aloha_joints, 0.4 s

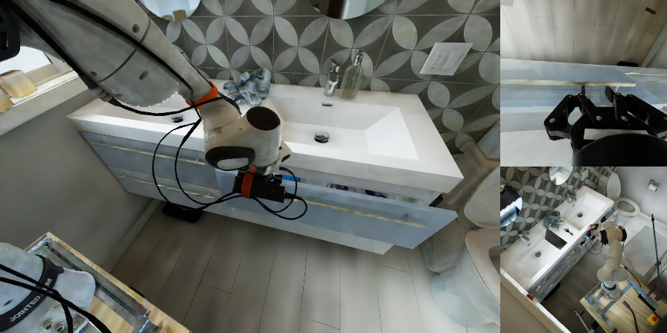R joints -41 32 9 -120 24 155 -68, 518 -292 -105, 20 14 -97, -26 96 9, 53. Camera 122 -491 451, 61 35 -71, 45 -89 -5
[-0.711, 0.560, 0.157, -2.103, 0.410, 2.704, -1.190, 0.60]

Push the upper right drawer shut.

[-0.686, 0.499, 0.108, -2.246, 0.420, 2.863, -1.144, 0.59]
